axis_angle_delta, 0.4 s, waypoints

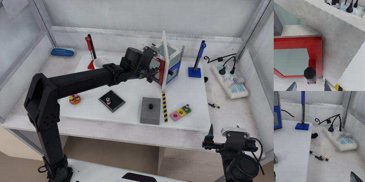R 243 -293 102, 100 2 -9, 3 -99 10, 88. L 456 5 148, 68 -50 -53, -59 -81 1, 32. Camera -110 -37 710, 61 13 -78, 18 -98 -2

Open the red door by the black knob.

right position: 0.0 0.0 0.0
left position: 1.8 -1.2 -1.1; rotation: -0.07 -0.99 0.12 0.9; gripper: 3.2
